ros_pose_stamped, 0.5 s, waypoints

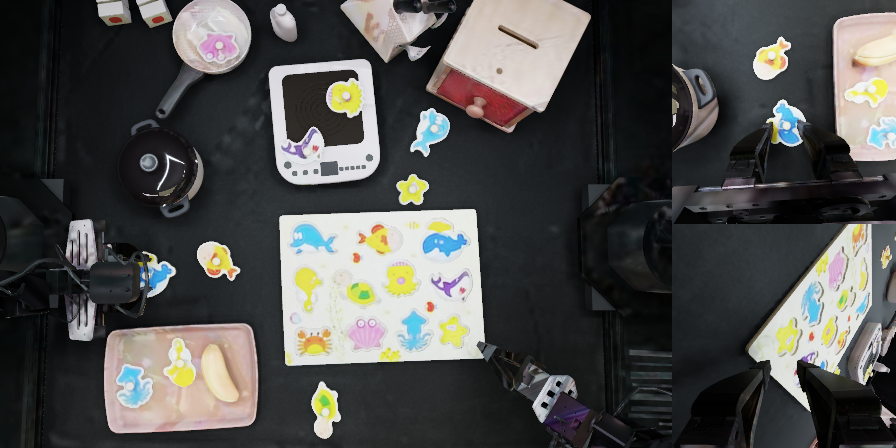R -149 -226 43, 40 60 -69, 36 59 72, 22. L -45 271 21, 2 -48 -88, -100 -4 0, 33. Camera -12 3 677, 7 -2 -100, 1 -100 2
right_pose: {position: {x: -0.1486, y: -0.2259, z: 0.0428}, orientation: {x: 0.255, y: 0.884, z: 0.375, w: 0.116}}
right_gripper: {position: 0.0221}
left_pose: {position: {x: -0.0454, y: 0.2706, z: 0.0213}, orientation: {x: 0.699, y: -0.670, z: 0.179, w: 0.173}}
left_gripper: {position: 0.0332}

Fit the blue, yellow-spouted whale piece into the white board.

right_gripper: {position: 0.0228}
left_pose: {position: {x: -0.0435, y: 0.2701, z: 0.0211}, orientation: {x: 0.701, y: -0.668, z: 0.179, w: 0.174}}
left_gripper: {position: 0.0336}
